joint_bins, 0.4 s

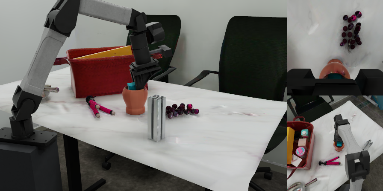R joints -43 120 104 -63 4 19, 302 -276 91, 10 -18 -98, -89 -46 -1, 37. Camera -736 -593 432, 91 26 -32, 27 -96 -1

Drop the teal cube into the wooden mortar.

128 126 125 131 129 128 127
